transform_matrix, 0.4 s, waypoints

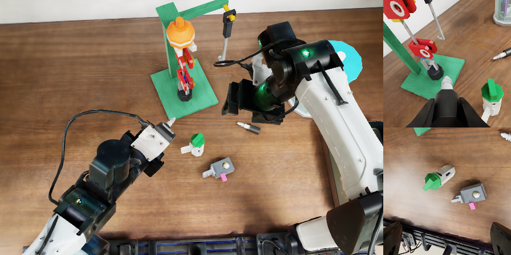R 282 -109 231, 3 40 -92, -9 -91 -40, 77. L 255 71 214, 75 -52 -41, -64 -71 -28, 22. Camera -1 5 890, 36 0 -93, -4 -100 -1
right matrix: 0.996 -0.090 0.025 0.282 -0.093 -0.912 0.401 -0.109 -0.013 -0.401 -0.916 0.231; gripper: 0.077
left matrix: 0.151 -0.644 0.750 0.255 -0.472 -0.714 -0.517 0.071 0.869 -0.276 -0.412 0.214; gripper: 0.022

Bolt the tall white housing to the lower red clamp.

right matrix: 0.954 0.295 -0.047 0.286 0.276 -0.811 0.516 -0.109 0.114 -0.506 -0.855 0.216
left matrix: 0.129 -0.628 0.767 0.261 -0.450 -0.727 -0.519 0.070 0.884 -0.278 -0.376 0.233; gripper: 0.000
